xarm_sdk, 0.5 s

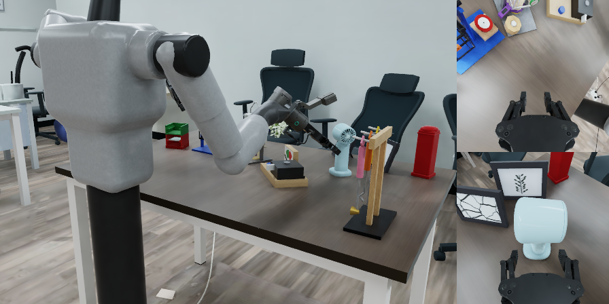R 630 -328 94, 59 -50 -63, -66 -75 -3, 72. L 467 189 208, 6 -57 -82, -69 -62 38, 32. Camera -606 -781 417, 79 56 -26, 58 -81 0
right.set_servo_cartesian([629.9, -327.8, 93.9, -177.2, -50.8, -43.8])
right.set_gripper_position(843)
left.set_servo_cartesian([467.4, 188.6, 208.4, 155.3, -25.1, -36.9])
left.set_gripper_position(377)

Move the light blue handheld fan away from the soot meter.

right.set_servo_cartesian([638.4, -334.6, 91.2, -179.5, -49.9, -42.7])
right.set_gripper_position(847)
left.set_servo_cartesian([467.5, 188.7, 208.4, 155.3, -25.1, -36.9])
left.set_gripper_position(381)
